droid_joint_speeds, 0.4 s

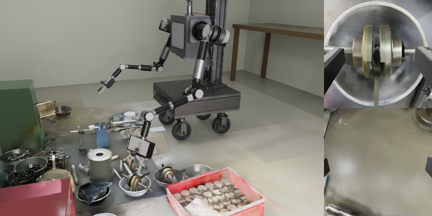R joints 109 -76 -88 -77 16 51 -5, 700 -431 286, 72 -2 -69, -2 -100 0, 82. L joints -107 -79 89 -59 1 55 -27, 670 657 155, 36 21 -91, 50 -87 0, 57. Torso joints 114. Base. Camera 991 2009 1007, -31 -89 -34, -94 33 0

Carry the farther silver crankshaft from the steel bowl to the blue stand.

[0.00, 0.00, 0.00, 0.00, 0.00, 0.00, 0.00, 0.00, -0.11, 0.01, 0.04, 0.39, 0.00, -0.29, -0.01, 0.30, 0.000, 0.000, 0.000, 0.000]
